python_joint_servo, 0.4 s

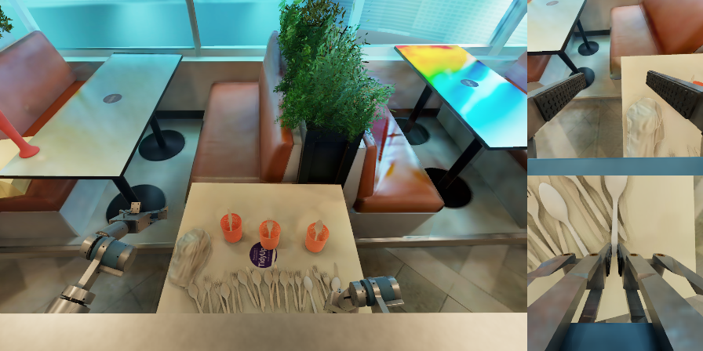R joints 94 -95 -94 -69 -8 67 27, 284 -247 32, 12 -5 -99, -35 -94 0, 9. L joints -81 -90 104 -101 18 46 -20, 580 405 252, 75 3 -66, 1 -100 -3, 93. Torso joints 304. Base. Camera 51 0 1029, 66 0 -75, 0 -100 0
right.servo_j([1.638, -1.650, -1.640, -1.207, -0.146, 1.161, 0.477])
right.gripper.move(0.009)
left.servo_j([-1.413, -1.564, 1.809, -1.765, 0.314, 0.799, -0.344])
left.gripper.move(0.093)
torso.move(0.304)
base.move(0.000, 0.000, 0.000)

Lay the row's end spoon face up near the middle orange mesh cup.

right.servo_j([1.637, -1.650, -1.640, -1.221, -0.146, 1.176, 0.475])
right.gripper.move(0.000)
left.servo_j([-1.413, -1.560, 1.810, -1.775, 0.289, 0.808, -0.343])
left.gripper.move(0.079)
